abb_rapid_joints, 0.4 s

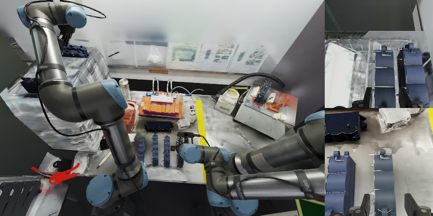R joints -2 -67 -151 -51 61 87, 272 -66 98, 50 0 -86, 0 -100 0, 50. L joints -63 -115 -43 -98 118 -59, 623 620 511, 0 54 -84, 100 0 0, 40. Camera -125 52 947, 63 1 -77, 6 -100 3
T_ROB_R: MoveAbsJ [-1.7,-66.6,-150.7,-51.1,61.3,87.4], vmax, fine, tool0;
T_ROB_R: g_MoveTo 50.1;
T_ROB_L: MoveAbsJ [-62.5,-114.5,-42.6,-97.8,118.0,-59.0], vmax, fine, tool0;
T_ROB_L: g_MoveTo 39.6;

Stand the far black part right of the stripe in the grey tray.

T_ROB_R: MoveAbsJ [-9.2,-47.4,-145.7,-71.9,65.2,79.2], vmax, fine, tool0;
T_ROB_R: g_MoveTo 56.8;
T_ROB_L: MoveAbsJ [-67.2,-105.8,-51.6,-96.9,116.7,-55.7], vmax, fine, tool0;
T_ROB_L: g_MoveTo 46.1;
